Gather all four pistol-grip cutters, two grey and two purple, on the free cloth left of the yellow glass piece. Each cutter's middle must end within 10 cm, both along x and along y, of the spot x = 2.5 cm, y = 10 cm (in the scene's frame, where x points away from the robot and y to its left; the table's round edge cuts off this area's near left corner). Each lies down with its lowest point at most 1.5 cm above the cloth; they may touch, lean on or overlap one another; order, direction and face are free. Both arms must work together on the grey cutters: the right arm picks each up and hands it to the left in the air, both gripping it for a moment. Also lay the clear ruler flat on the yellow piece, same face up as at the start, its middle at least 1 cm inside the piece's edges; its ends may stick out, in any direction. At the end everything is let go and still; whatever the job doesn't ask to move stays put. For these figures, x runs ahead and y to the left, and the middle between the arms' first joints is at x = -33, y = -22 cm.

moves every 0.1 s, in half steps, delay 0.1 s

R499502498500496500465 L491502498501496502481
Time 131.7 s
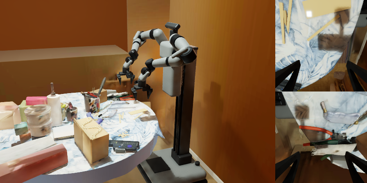C520 R474668759497600500405497468089e507581828 L507668674500600500594500533089e575582640

R495502495500490500465 L485502498504490505481
R494506491500480500478 L467506492505480511490
R487508489501472502500 L456510489504472515500
R486508485501468502500e496480486 L449514489507466517500e477526498
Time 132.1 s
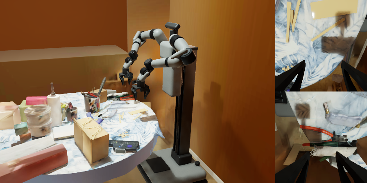C520 R475670759499600501409499459052e507581828 L503668673495600502591504542069e574584640

R486508485501466502500e496480485 L448514493509466516500e475528499
R482504480499466504500 L442508487507466517500
R480502479497466505500 L436504486504468522500
R486510485499466502500 L450518493507466517500
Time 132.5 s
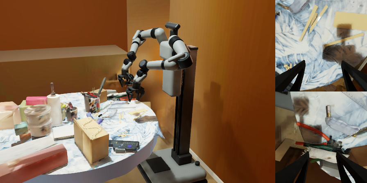C520 R472672756499600500422499437053e506579826 L489669670479598503575514565069e570593639

R488512487501466502500 L455522494510466514500
R488512485501466502500 L448516491509466516500e483556505
R491512484500466500500 L449516489507466517500e482554509
R489512484500466500500 L448514491507466517500
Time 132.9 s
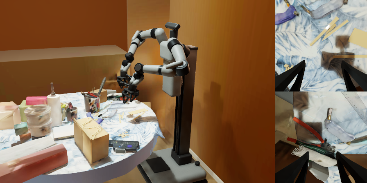C520 R471675754499600500436499423053e505580825 L481672668470595503558516580069e567603640

R488510485501466502500 L445510490507466519500
R487512483501466502500 L450516493509466516500
R489512482500466500500 L452518492511466516500
R487512483500466500500 L450516493509464516500
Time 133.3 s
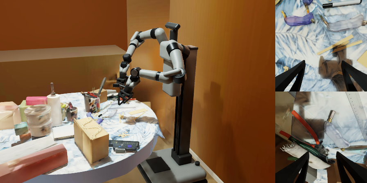C520 R469677752499600500456500410053e503582823 L470674666457590499536518592069e563617643

R487512483501466502500 L446514492509464516500
R489514482501466502500 L447514496509466516500
R491512482500466500500 L449514495509466516500
R491512482498466501500 L451520501511466518500
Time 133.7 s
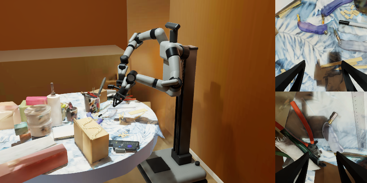C520 R467680749500600501478501403053e500584820 L458675662448585491510517598069e559634654

R489512482498466501500 L449518504511466518500
R491514482500464500500 L449512489509464516500
R488512480500464500500 L448510491509464518500
R490512478498466501500 L446508492509466518500
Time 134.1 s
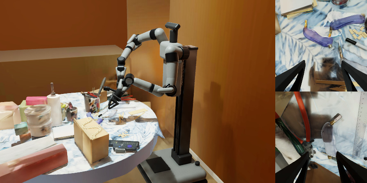C520 R465683747500600502502502400053e497587817 L448678662441579483486511598069e553649672

R490510480498470501500 L452508490507468517500
R496508485498480501500 L467504492505476511500
R496510486498486501500 L478510494505482509500
R495514489498486501500 L483514490502484508500
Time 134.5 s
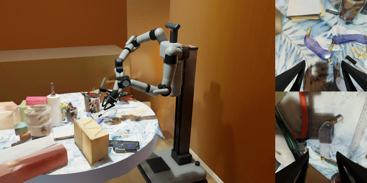C520 R464685745500600502518502402053e495590813 L439679661437574476468504595069e546653686

R495516491498488501500 L487520489502486506500e484506546
R499512490498490499500 L489514491501488504500e484504546
R498508492498492499500 L486510504505494505500
R496506493 L489510507505498505500
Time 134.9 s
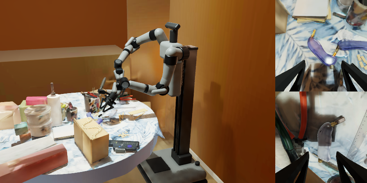C520 R464688744500600501525501403053e493592811 L437681658438572469459504591069e543653693

R498508492 L494512502
R498508494 L498516499e495504528
R498510494 L498516501e493504535
R498508494499496502500 L495514505505498503500
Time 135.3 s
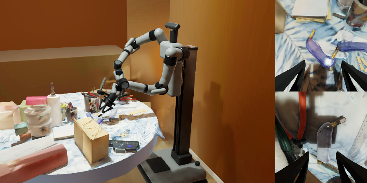C520 R463690744501600501526501403053e493593811 L436683658438572468458504591069e542654696

R498506494 L496510507505500503500
R498502494 L498504499
R498500494 L499504498e499500511
R498500494 Le499500511
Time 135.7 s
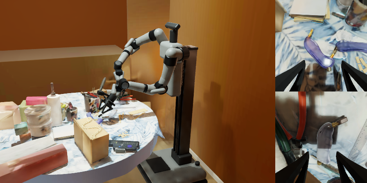C520 R463691744500600501527501404053e493594810 L436684659437571469458502591069e542654699

R499500496 L499504502
R499500496 L499502504
hold
hold
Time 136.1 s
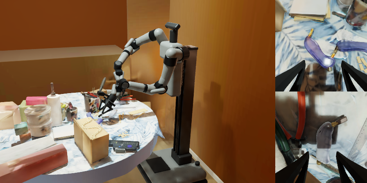C520 R463691744500600501527501404053e493594810 L436685659437572470458502591069e541654700

hold
hold
hold
R499510498500502500500 L497506497500492500518
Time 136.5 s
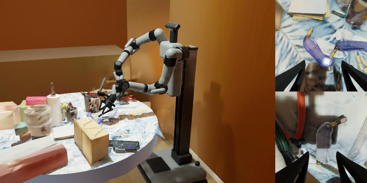C520 R463691743500600501528501404053e493594810 L436685659437572470458501591069e541654700

R499520498 L494512493500486500518
R501538496499504498500 L489528491498476501510
R500548494500506500500 L491542482496464499500e455472564
R500546494 L492548486497462497500e448462566
